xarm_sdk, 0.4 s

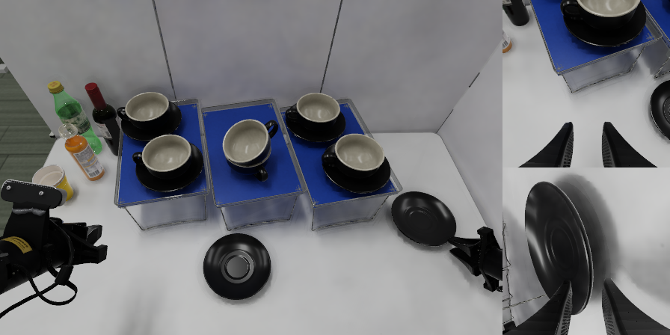R 307 -457 45, 70 34 -62, -56 -28 -78, 22. L 233 273 266, 65 -14 -75, -20 -98 1, 21. Camera 1 8 732, 61 0 -79, 0 -100 0
right.set_servo_cartesian([306.7, -457.2, 45.2, -128.7, -0.4, -63.5])
right.set_gripper_position(186)
left.set_servo_cartesian([233.2, 272.8, 265.8, 179.6, -41.7, -11.1])
left.set_gripper_position(179)

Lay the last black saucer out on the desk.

right.set_servo_cartesian([319.8, -451.1, 32.1, -128.6, -0.3, -63.5])
right.set_gripper_position(185)
left.set_servo_cartesian([233.2, 272.7, 265.8, 179.5, -41.6, -11.1])
left.set_gripper_position(185)
